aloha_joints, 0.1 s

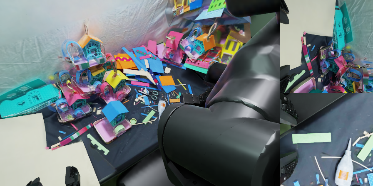R joints 18 -48 44 -135 -52 68 -39, 80 -140 20, 14 15 -98, 71 -71 0, 58. L joints 37 8 45 -116 4 18 -63, 258 433 152, 75 -33 -58, -37 -93 4, 82. Camera 46 362 805, 32 -46 -83, -69 -71 13
[0.643, 0.142, 0.793, -2.023, 0.075, 0.320, -1.091, 1.00, 0.306, -0.838, 0.762, -2.364, -0.909, 1.179, -0.683, 0.70]

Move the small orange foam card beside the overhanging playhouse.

[0.643, 0.142, 0.793, -2.023, 0.075, 0.320, -1.091, 1.00, 0.349, -0.863, 0.689, -2.452, -1.008, 1.231, -0.758, 0.88]
